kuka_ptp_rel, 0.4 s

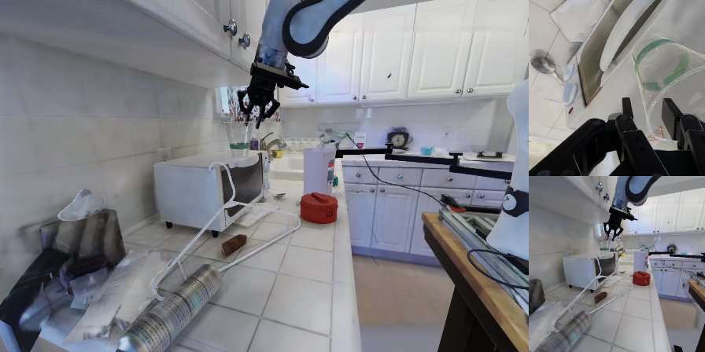R joints -2 9 -3 -111 -10 144 61, 689 -68 310, 38 -14 -92, 79 56 24, 34. Camera 420 592 309, 32 -92 -24, -95 -32 -2

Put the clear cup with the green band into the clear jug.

PTP_REL {A1 0.00, A2 -0.01, A3 -0.03, A4 -0.06, A5 0.02, A6 0.09, A7 -0.03}
GRIP(33.7)
